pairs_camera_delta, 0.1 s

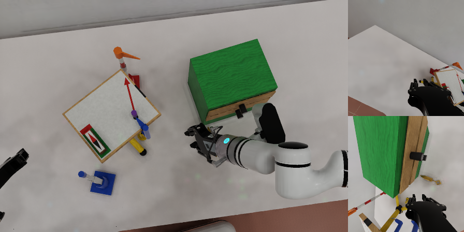R 47 57 876, -46 -7 89, 41 87 27, 28. L -314 86 706, -4 -28 96, 82 -55 -13, 27. Camera 935, 0 -26 -97

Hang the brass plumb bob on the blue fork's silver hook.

R: position x=+5 y=+3 z=-1 rotation rx=-5.1 ry=+1.6 rz=+7.9 grip=+1
